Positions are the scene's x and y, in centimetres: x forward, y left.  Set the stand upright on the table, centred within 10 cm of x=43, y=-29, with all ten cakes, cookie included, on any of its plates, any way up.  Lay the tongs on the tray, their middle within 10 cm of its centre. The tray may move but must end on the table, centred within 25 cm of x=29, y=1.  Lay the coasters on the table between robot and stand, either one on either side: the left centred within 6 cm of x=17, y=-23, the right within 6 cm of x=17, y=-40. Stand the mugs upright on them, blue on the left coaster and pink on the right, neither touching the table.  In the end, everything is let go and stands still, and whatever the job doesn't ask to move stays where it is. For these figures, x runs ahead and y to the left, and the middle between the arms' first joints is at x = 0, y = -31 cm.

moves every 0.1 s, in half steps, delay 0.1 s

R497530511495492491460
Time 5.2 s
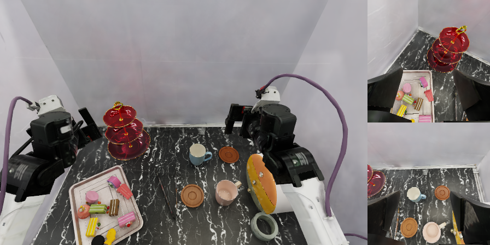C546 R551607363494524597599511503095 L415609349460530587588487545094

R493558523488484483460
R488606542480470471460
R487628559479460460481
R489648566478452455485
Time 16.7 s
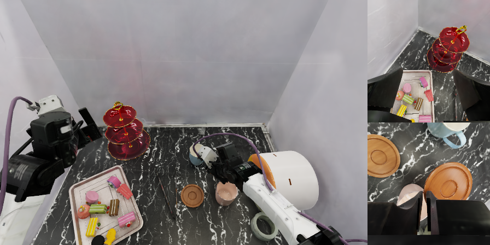C546 R534678344473580553559470575007 L415609349460530587588487545094

R450498367504528499493
R448512374506530500493
R444534379507530502493
R439542385510528505493
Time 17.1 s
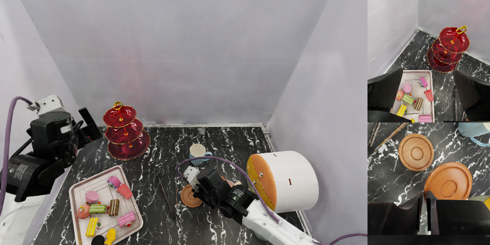C546 R520680321472580553559470575007 L415609349460530587588487545094

R437554398511526507493
R428558411512522511493
R433562439513520515493
R437564459512518517493
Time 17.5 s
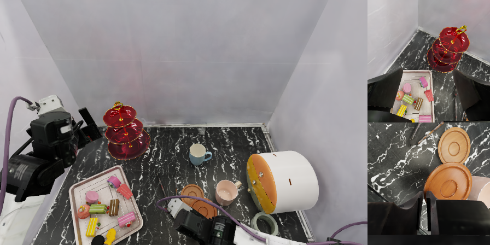C546 R508692301471581552556470577007 L415609349460530587588487545094

R460566487514516517493
R472568505514514517493
R490564516512514513493
R500558519513512507493
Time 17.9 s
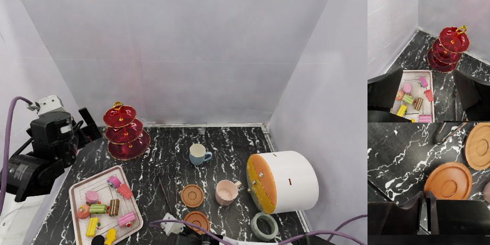C546 R505706296471580552557471577007 L415609349460530587588487545094

R502540520512512505493
R506528519511512503493
R505504515509510501493
R507490510504508499493
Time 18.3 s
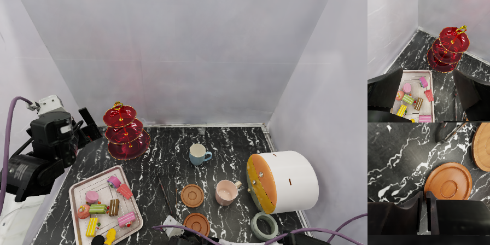C546 R504710298470577556560470574007 L415609349460530587588487545094

R510490505503508495521
R510490505503508495521
R510490505503508495519
R505490509504508499500
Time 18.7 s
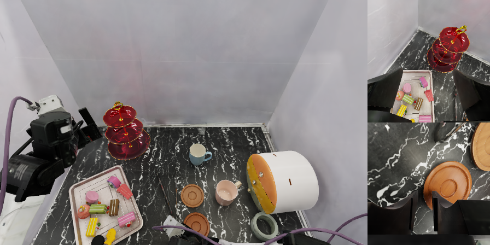C546 R505711298471578556559469574027 L415609349460530587588487545094

R504490507502508499500
R502490508504506499500
R500490508504506499500
R500492508
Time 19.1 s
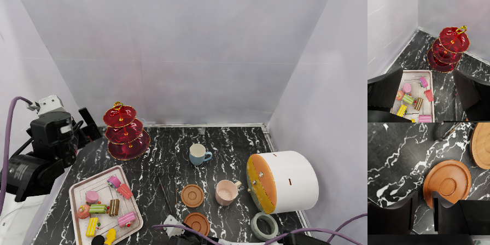C546 R505710298472578556561469573027 L415609349460530587588487545094

R502496506
R503500503
hold
hold
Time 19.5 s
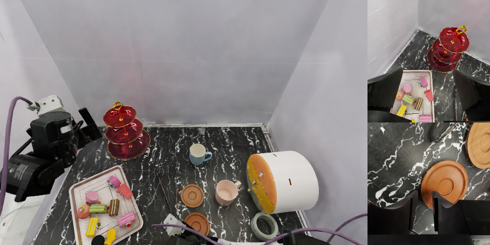C546 R505709298474577557562468572027 L415609349460530587588487545094

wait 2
R499492498497500499500
R499484496494502495500
R496468495490504488500
R496456493485506486500
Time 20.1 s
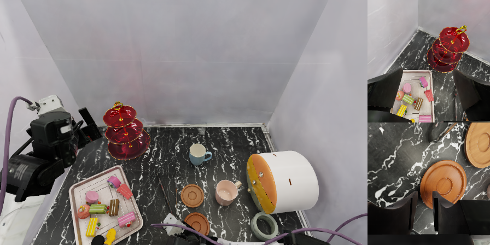C546 R505707299475578557562467571027 L415609349460530587588487545094

R509468501479508479500
R529488512475510472500
R535504560481504479500
R531508599491498490500
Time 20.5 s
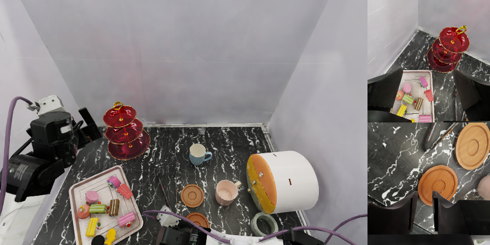C546 R504701303485583554564466569027 L415609349460530587588487545094

R516488619502488506509
R490468623512478519509
R471464595513472523507
R462460575514472525500
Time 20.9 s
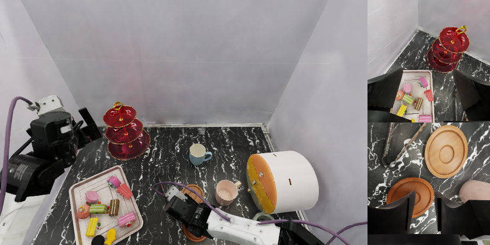C546 R510700322486581556566465567036 L415609349460530587588487545094

R463468543510476520500
R467472521507480517500
R471478509504484513500
R476480505504488511500
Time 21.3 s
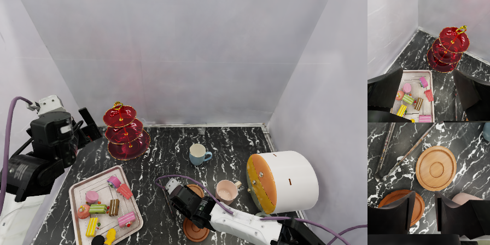C546 R508699327480579558563465570036 L415609349460530587588487545094

R478482503502490512500
R480482504502490512500
R482482503502492512500
R489488504502494508500
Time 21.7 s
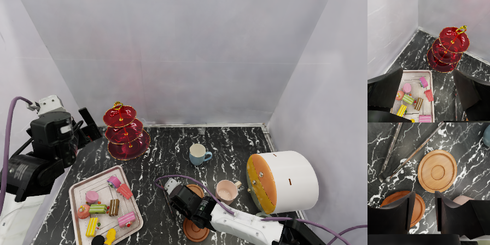C546 R506697327475578557562467572036 L415609349460530587588487545094

R494496502
hold
R503506497
R506506498
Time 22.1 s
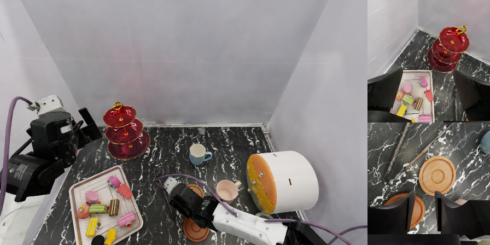C546 R504695327472577558561468572036 L415609349460530587588487545094

R506506498
R506506498
R506506498
R506506498
R506506498
R506506498
R494526508
R484544517
R480566523
R478576524
R483562518
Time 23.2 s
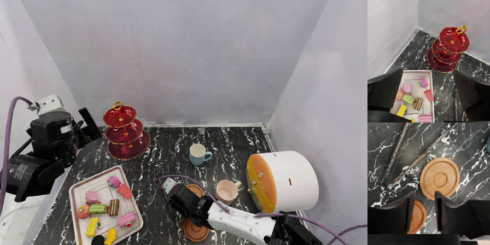C546 R503704329475579556561468573036 L415609349460530587588487545094

R481544514
R483528512504500505500
R487524510504500505500
R490518507
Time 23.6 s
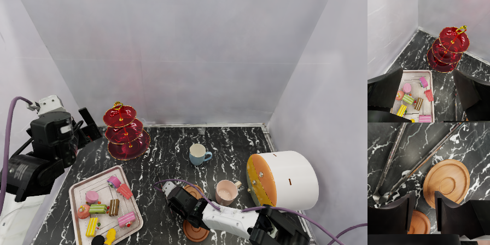C546 R502710331474578557561468572036 L415609349460530587588487545094

R493512504
R498512501
R499514498
R499512498
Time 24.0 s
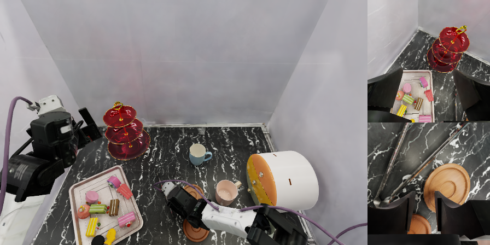C546 R501710331473577558562468572036 L415609349460530587588487545094

R501512497
R501512497
R503514497
R503512497
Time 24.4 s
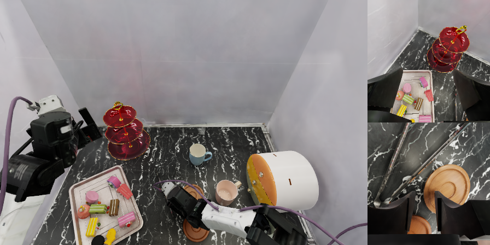C546 R501710332472576558562468572036 L415609349460530587588487545094

R505512494
R506512494
R506512494
R506512494
R506512494497500497464
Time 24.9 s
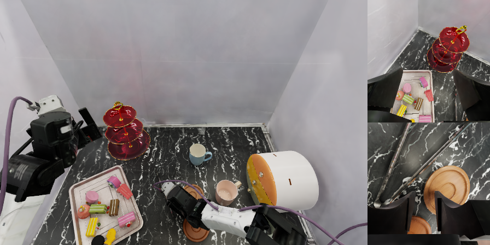C546 R500710332472576559562468572036 L415609349460530587588487545094

R506512494497500497464
R505508494497500497476
R505504488493498498494
R504504486493498498494
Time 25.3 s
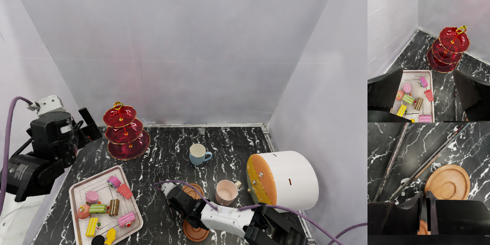C546 R501710333473575560562466571007 L415609349460530587588487545094

R504504486493498498494
R507504487493500498494
R507504487495500497494
R507486487495500497494
R507468487493500498494
R506444486493498498494
R505422488495500497494
R498412494
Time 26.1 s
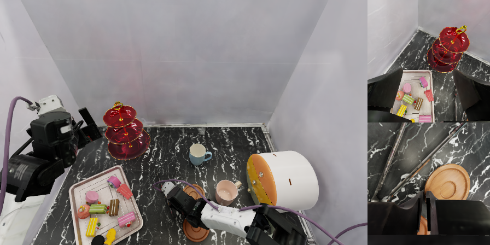C546 R503709330476580556560467573007 L415609349460530587588487545094

R489408504504500507494
R485422507505500511494
R485438507505500511494
R484448509507500510494
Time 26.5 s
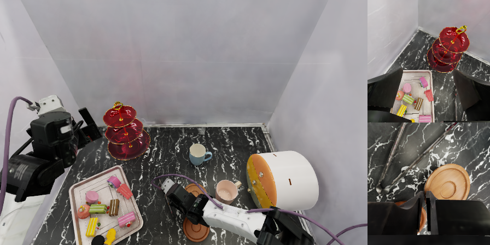C546 R504704329478581554559467574007 L415609349460530587588487545094

R483450512508502512494
R479448515510502513494
R478446515510502513494
R478450515510502513494
